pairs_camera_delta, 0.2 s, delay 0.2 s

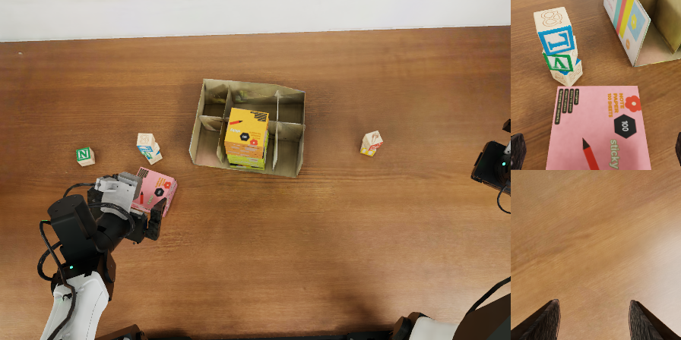R 430 5 772, 16 3 99, 89 43 -16, 44. L -232 52 852, 28 -52 81, 94 31 -12, 100. Camera 899, 1 -37 -93

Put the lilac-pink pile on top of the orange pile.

R: position x=+0 y=+0 z=+0 rotation rx=+0.1 ry=+0.0 rz=-0.1 grip=+1 | L: position x=+1 y=+15 z=+24 rotation rx=-1.8 ry=+0.6 rz=-0.2 grip=+1
